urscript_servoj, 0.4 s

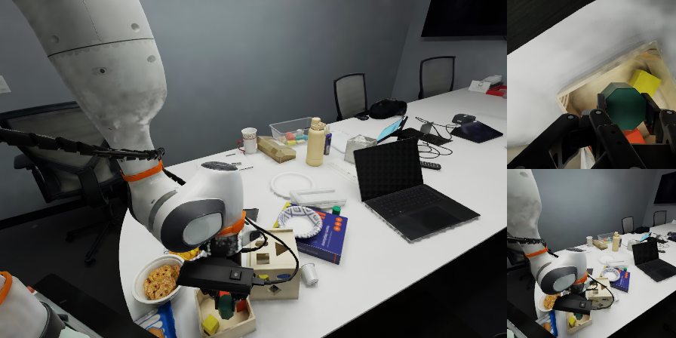R joints -17 15 -19 -159 -16 165 -38, 248 -210 105, -23 -4 -97, -27 96 3, 37. Camera 23 -415 646, 77 38 -51, 42 -91 -5
servoj([-0.3053, 0.2696, -0.3262, -2.7792, -0.2873, 2.8834, -0.6604])
rq_move(147)

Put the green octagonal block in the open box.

servoj([-0.3095, 0.4113, -0.3086, -2.7320, -0.2632, 2.9993, -0.6340])
rq_move(254)
